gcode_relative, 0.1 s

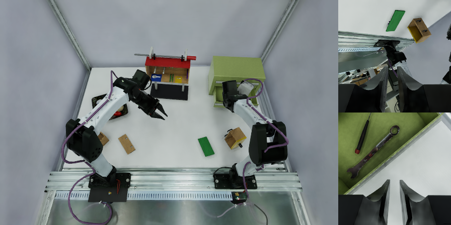R 369 -339 110, 51 -52 -69, -69 -72 3, 17. L 250 42 219, -2 -58 -82, 67 -61 42, 17. Camera -174 2 951, 51 1 -86, 1 -100 -1

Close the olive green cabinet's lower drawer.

T1 G91 G1 X-4.8 Y-3.3 Z-11.8 A-0.6 B-0.1 C1.5 S18.4
T2 G91 G1 X0.0 Y0.0 Z0.0 A0.0 B0.0 C0.0 S16.1
